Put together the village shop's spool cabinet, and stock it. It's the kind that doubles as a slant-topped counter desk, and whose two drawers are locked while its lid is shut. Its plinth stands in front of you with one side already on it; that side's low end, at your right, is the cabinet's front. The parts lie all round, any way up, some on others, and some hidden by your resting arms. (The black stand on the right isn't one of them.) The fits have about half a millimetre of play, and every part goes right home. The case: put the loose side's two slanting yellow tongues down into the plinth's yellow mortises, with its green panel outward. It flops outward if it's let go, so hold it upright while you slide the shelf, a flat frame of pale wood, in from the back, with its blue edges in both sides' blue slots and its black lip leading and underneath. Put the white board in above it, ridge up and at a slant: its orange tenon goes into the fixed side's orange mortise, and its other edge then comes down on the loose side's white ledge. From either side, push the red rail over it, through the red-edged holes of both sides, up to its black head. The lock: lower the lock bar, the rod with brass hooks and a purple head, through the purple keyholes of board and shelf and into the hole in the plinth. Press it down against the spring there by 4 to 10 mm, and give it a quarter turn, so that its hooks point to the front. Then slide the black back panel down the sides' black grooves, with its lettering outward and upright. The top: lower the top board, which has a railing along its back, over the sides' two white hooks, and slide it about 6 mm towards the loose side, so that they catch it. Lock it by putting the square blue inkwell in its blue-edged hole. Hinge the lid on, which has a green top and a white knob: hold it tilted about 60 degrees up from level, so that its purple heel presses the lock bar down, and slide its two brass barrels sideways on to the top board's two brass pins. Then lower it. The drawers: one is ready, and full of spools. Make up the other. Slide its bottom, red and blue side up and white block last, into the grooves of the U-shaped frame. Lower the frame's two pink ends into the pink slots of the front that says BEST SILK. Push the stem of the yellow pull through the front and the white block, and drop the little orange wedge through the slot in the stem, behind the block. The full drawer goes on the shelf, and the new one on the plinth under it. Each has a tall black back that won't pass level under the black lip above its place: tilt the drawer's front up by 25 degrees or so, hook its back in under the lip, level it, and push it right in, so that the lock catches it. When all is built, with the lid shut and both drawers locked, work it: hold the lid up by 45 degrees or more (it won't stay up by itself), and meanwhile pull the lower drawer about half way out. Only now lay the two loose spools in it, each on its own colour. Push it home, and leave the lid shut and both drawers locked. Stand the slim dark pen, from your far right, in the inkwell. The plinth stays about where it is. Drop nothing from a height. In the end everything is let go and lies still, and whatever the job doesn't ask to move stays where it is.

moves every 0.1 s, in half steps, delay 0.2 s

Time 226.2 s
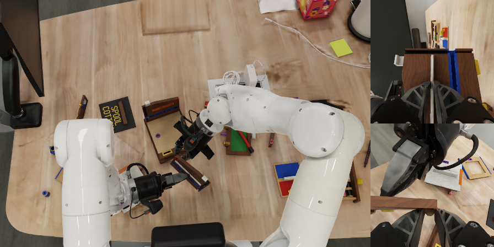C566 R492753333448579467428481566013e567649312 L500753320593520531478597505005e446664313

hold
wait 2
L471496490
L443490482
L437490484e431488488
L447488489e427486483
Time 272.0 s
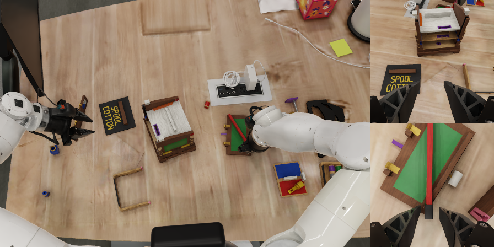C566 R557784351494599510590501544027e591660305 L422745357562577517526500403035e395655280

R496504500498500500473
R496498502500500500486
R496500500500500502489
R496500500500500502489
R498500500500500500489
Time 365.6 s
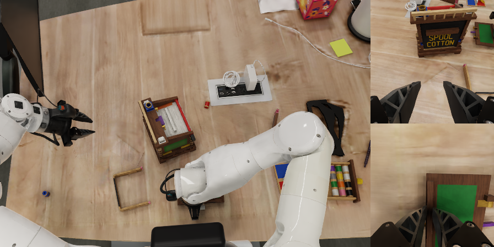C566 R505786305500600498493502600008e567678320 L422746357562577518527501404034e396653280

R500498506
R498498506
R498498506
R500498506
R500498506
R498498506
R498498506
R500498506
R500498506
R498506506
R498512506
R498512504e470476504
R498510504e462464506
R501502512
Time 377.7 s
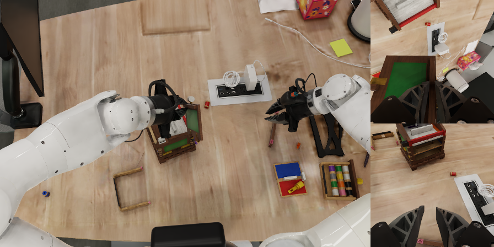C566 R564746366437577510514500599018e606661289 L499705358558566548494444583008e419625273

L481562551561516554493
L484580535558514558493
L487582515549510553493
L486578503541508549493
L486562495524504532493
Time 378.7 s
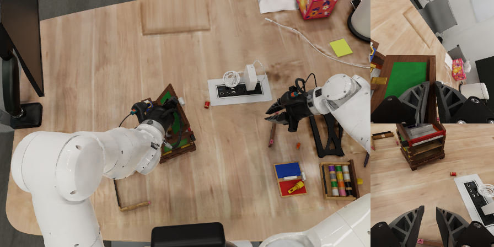C566 R564746366437577510514500599018e606661289 L490727373532545583554419523008e449626289

hold
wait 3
L498502500
L496508500
L494512500
L492512499500500500493
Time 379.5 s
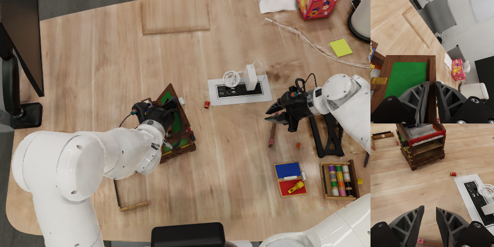C566 R564746366437577510514500599018e606661289 L490727373532544584554419522008e450627290

L494510500
L492512501
L492512501
L492512501500500500493
L494506502
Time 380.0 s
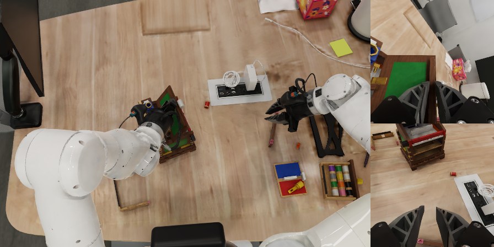C566 R564746366437577510514500599018e606661289 L489730373532544584554419522008e449628292

L494502502
L496500502
L496500502
L496500502
L496500502
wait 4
L500500504502500500493
L498498506
L498498506504502500493
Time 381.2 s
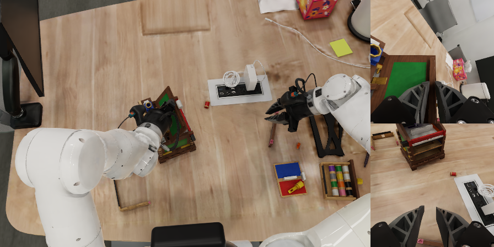C566 R564746366437577510514500599018e606661289 L488731373532544584554419522008e449629292

L500498506
L500500506502502500493
L498500506
L496498508504502502493
L495498510
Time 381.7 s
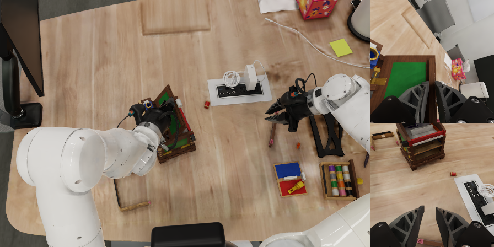C566 R564746366437577510514500599018e606661289 L488731374534542584554418519008e449630293

L496500506
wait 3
L500502502
L500502504
L498502506498498500492
L497502508
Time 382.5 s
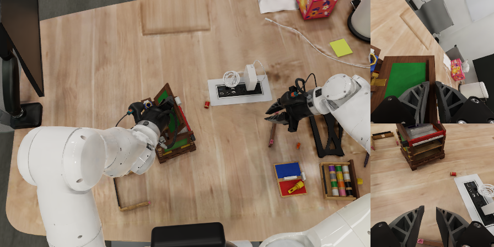C566 R564746366437577510514500599018e606661289 L487730375534541585555418518008e449630294

L498502504
hold
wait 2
L510508505493500514492
L518516507488500529492
L522520507486500537492
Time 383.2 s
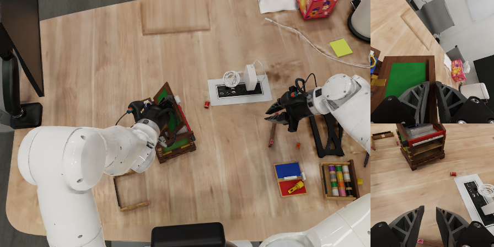C566 R564746366437577510514500599018e606661289 L487730377533542585555419518008e449631294

L520522507486500537492
L518524507486500537492
L518524505486500537492
L516526505488500537492e542512499
L514526505488500537492e532518506
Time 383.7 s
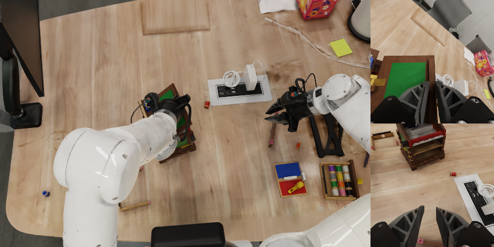C566 R564746366437577510514500599018e606661289 L492736379517561578577443528008e466629290

L512528505486498533492
L512528505486500533492
L510530503486502535492
L508532503486502537492e531538518
Re500500500 L506520500492500524492e498524524
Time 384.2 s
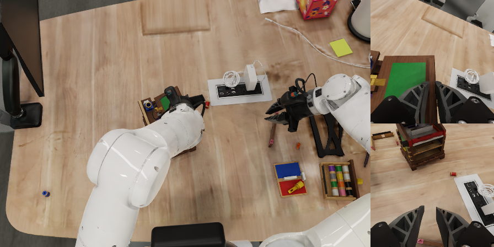C566 R564746366437577510514500599018e606661289 L495742380498571570589470534008e476633290

L504520500493498520492
Re500500500 L502514500493500512492e497518518
L502520500493502520492e505528520
Re500500500 L500514500493498514492e495522520
L500520500491498519492
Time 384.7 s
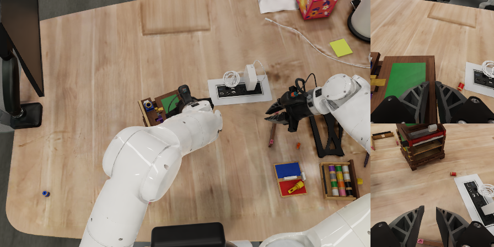C566 R564746366437577510514500599018e606661289 L496747380480575563594496534008e481641295

L500526500488500527492
L500528498488502531492
L498526498490500527492e502554530
L500516498495500514492e493532522
L500510500
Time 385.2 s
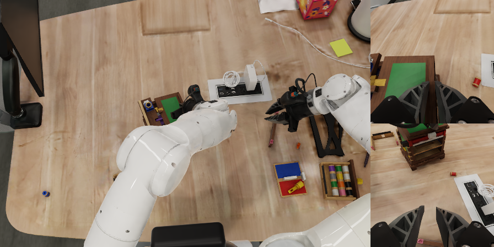C566 R564746366437577510514500599018e606661289 L496752380463574557592520534008e484650299

hold
hold
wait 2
L500500500500498500514
L500500500500500500509
L500500500500500500506
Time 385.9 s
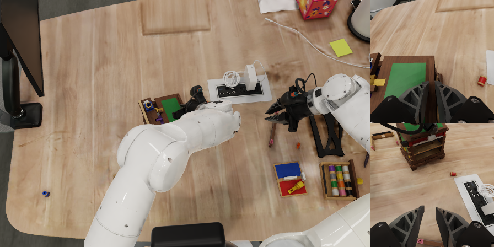C566 R564746366437577510514500599018e606661289 L495754380461573556591523534009e483653301

hold
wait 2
L506480502
L508464504
L511452509
L509452511e474484504
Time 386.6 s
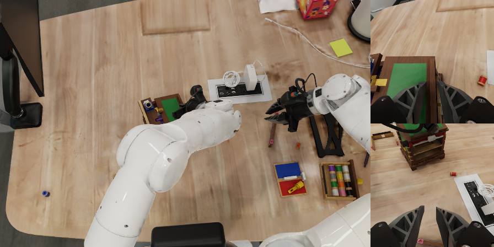C566 R564746366437577510514500599018e606661289 L496752380460573555591524534017e483653301

L508468506e475492508
L500492502
hold
hold
hold
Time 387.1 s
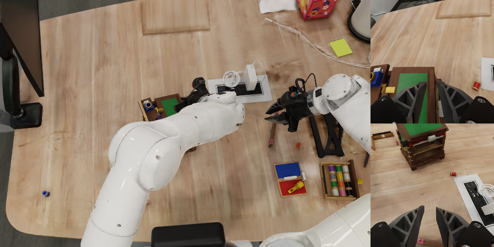C566 R564746366437577510514500599018e607661289 L497745382461573556591523534017e479650301

R543512479499498492518 L484488493506476472500
R587526455499496484518 L469474488510452444500
R608532447499498484511 L448464493510438437500
R606528447497498484500 L444468490506436438500
R607528449497498484500 L445480488502432440500
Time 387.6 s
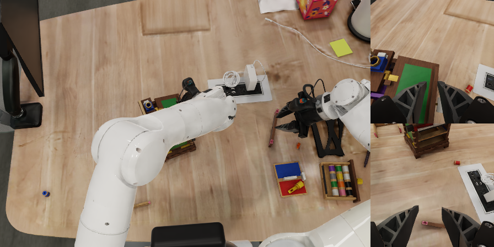C566 R573749362441581508512499599034e609661286 L495744380466579552587505549017e473646302

R607528451499498484500 L443484488502430442500
R609530449499498484500 L443490486499428446500
R607530449499498484500 L443494484495426446500
R607530449499498482500 L445496486491424449500
R607530449499498482500 L441498484489422451500e413512482
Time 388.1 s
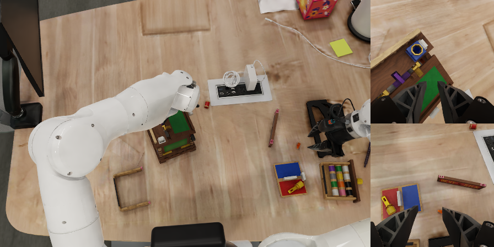C566 R602757347455589504508500600036e615665275 L481739376485591537527467591017e442642303

R605530451499498484500 L443500486489420453500e425508477
R605532449499498484500 L441494488489420459500
R608534447499498482500 L443494486486420461500
R608534447499500482500 L443500482484420461500e438512470
R597536452499500484500 L443504482482420463500e460490465
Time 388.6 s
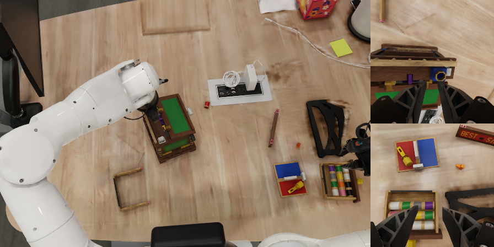C566 R630765334471596501504500600036e618669269 L469738372503597524449481584017e421647299

R589538456499498486500 L441496488482416465500
R556540465499498490500 L442492490480416467500
R529540478498500494500 L441496488478418469500e488472469
R509524491 L442494490478418471500e498466472
R504510492 L440492492478420475500
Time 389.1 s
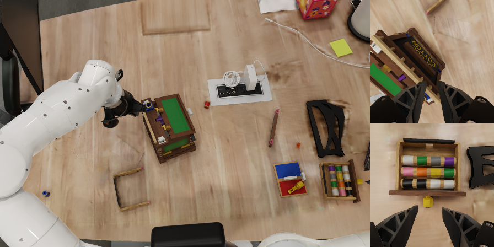C566 R650774324482598501502499600036e619673267 L456739366523596514405519525017e410647291

L444492492476422472500
L442496490474420472500
L442498490470420472500
L443500488468422470500
L441504488466424470500
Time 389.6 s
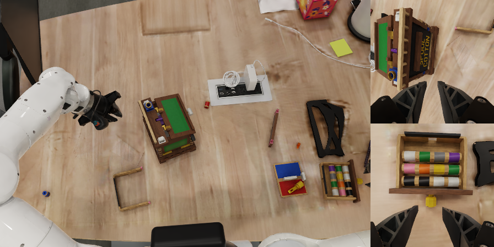C566 R651776323483599500502500600036e619674268 L443739363539591513423540449017e407643285

L441506486464424470500
L443512486460424469500
L445520484458428467500
L453524489462440472500
L461528489467450478500
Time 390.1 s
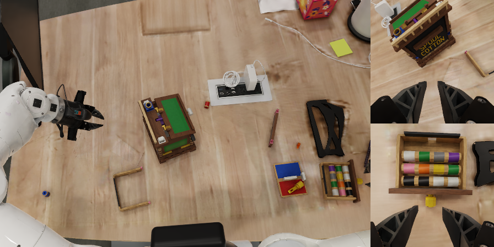C566 R651776323483599501502500600036e619674268 L430740359554583515488526404017e402646281

L472522492475462482500
L480518493481472487500
L488510497490486493500
L496504498
hold
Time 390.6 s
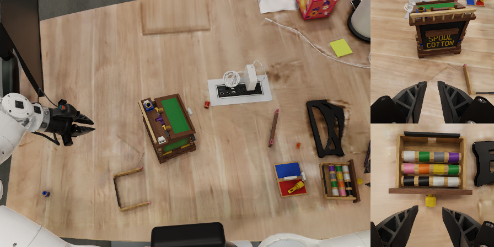C566 R651776323483599501502500600036e619674268 L423745358562577518525502403017e397653281

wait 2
R494524502
R490550503
R488558495
R493554490
R495540492
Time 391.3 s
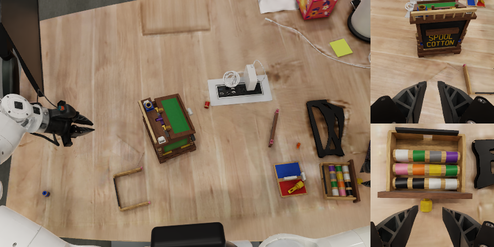C566 R650780325483598503502498600036e618675271 L422746357562576518527501404017e396653281

R497530492
R498516496498502502464
R498506496498502502464
R500500498498500500479
R500500498500500500481
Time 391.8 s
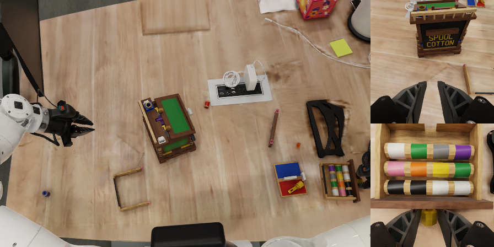C566 R648789324482598501502500600021e616678277 L422746357562576518527501404017e396653281

R500500498500500500481
R498500498500500500481
hold
hold
hold
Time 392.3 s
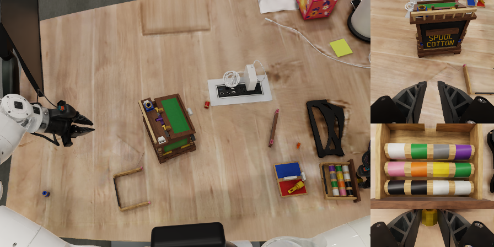C566 R648789324483598501502500600020e616677276 L422746357562576518527501404017e396653281

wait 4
R498464500
R498430502500498498490
R474416528506496496490
R466440538508496497490
R447432547510492497490
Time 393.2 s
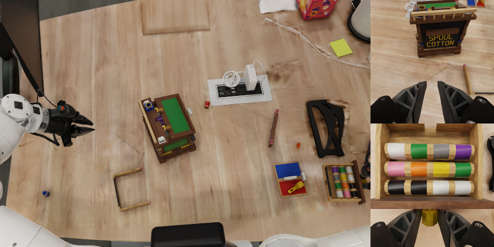C566 R648782321485599497501503600020e618674270 L422746357562576518527501404017e396653280

R429438548506492492490
R408442566509490491490
R400458564505488490490
R398472560503488490490
R396482558501488490490
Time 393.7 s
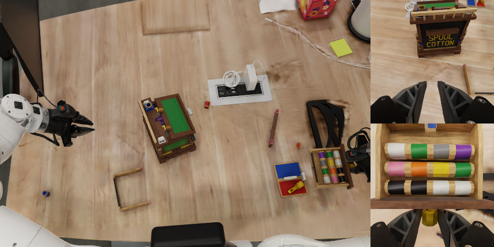C566 R632768333492600501496498600020e618667265 L422746357562576518527501404017e396653280

R394486557501488490490
R394490555501486490490e468470566
R394492553501486488490
R394494555501488490490
R394494555501488490490
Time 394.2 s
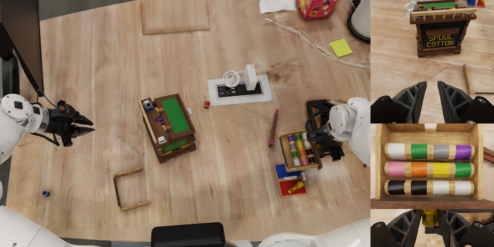C566 R607763348501600503488497599020e612659278 L422746357562576518527501404017e396653280

R394494557501488488490
R392494557501488488490
R394494559503488488490
R394494559503488490490
R394492559501488490490
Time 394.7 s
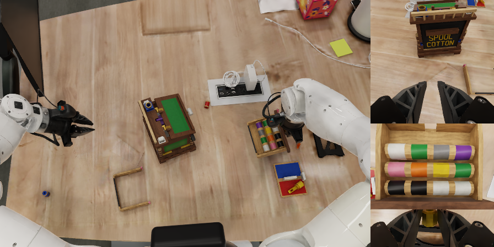C566 R584761361510599505480497598020e599654295 L422746357562576518527501404017e396653280

R394492559501490488490
R392492561503490488490
R392494559503488490490
R392492559503490490490
R392490557503490490490
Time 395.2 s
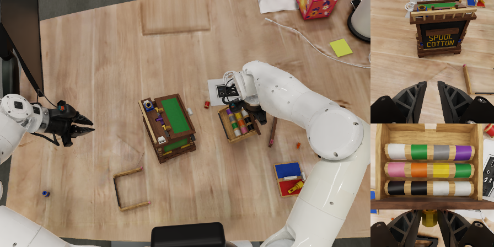C566 R556758377521598508471498596020e575655312 L422746357562576518527501404017e396653280

R397490546503490492490
R402492534503490492490
R425496511500494496490
R442500496
R472502494
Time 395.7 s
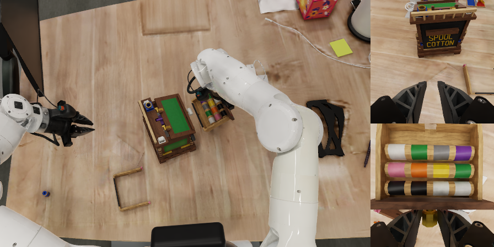C566 R535756388528595511464499593020e553661319 L422746357562576518527501404017e396653280

R486502497e486496499
Re490494497
R500496504
R500498502
hold
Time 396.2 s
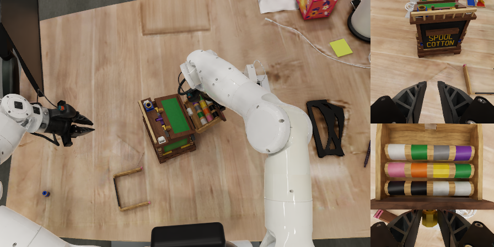C566 R528756387528595511463500593020e547661319 L422746357562576518527501404017e396653280

hold
R494500498
R490500495502500498490
R486500493
R484500493
R484500495
R484500495
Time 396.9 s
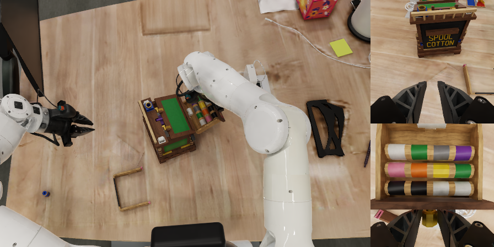C566 R527756386529595512463499593020e546661319 L422746357562576518527501404017e396653280

R488500495
R492498497
R494498500
R494498500
R494500500
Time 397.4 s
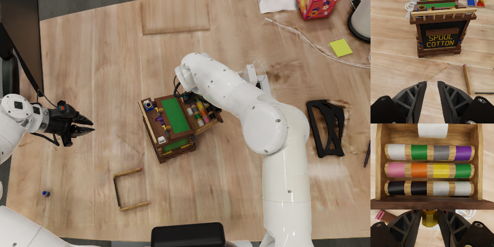C566 R525756385529595512463499593020e545660319 L422746357562576518527501404017e396653280

R494500500
hold
hold
hold
hold
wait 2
